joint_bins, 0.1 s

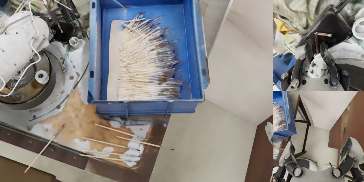R joints -68 -40 80 -134 -50 31 76, 455 -249 290, 79 11 -60, 14 -99 1, 120. L joints 17 -53 0 -38 46 -16 -30, 623 476 43, 53 20 -82, -55 -66 -51, 17. Camera 179 22 1008, 32 11 -94, 33 -95 0

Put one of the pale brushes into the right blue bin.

128 128 128 128 128 128 128 255 124 141 124 102 118 132 106 37
